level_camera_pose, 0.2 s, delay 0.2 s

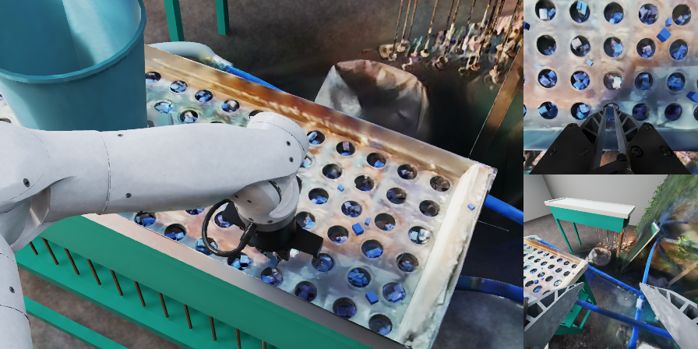R 471 626 411, 7 59 81, 100 -2 -7, 82. L 1 830 486, 3 100 9, 90 1 -43, 10. Camera 865, -1 79 61, 100 2 0
R618656353507559581600498493082 L500708371503600509590501457010

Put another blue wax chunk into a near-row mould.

L500711369504600507589500454000
